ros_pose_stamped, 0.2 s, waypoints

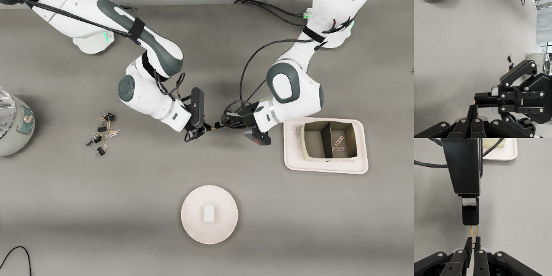R 473 0 129, 0 57 -82, 100 0 -1, 8. L 468 40 142, 0 -82 -57, 0 -57 82, 2. Camera 835 42 1035, -34 -4 -94, -1 100 -4
right_pose: {position: {x: 0.4731, y: -0.0001, z: 0.1286}, orientation: {x: -0.677, y: -0.673, z: -0.207, w: 0.211}}
right_gripper: {position: 0.0085}
left_pose: {position: {x: 0.4682, y: 0.0403, z: 0.1421}, orientation: {x: 0.886, y: 0.001, z: 0.002, w: 0.464}}
left_gripper: {position: 0.0017}

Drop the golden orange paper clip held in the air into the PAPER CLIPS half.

right_pose: {position: {x: 0.4718, y: 0.0049, z: 0.1323}, orientation: {x: -0.674, y: -0.676, z: -0.211, w: 0.212}}
right_gripper: {position: 0.0408}
left_pose: {position: {x: 0.4686, y: 0.0399, z: 0.1426}, orientation: {x: 0.886, y: -0.001, z: 0.001, w: 0.464}}
left_gripper: {position: 0.0004}
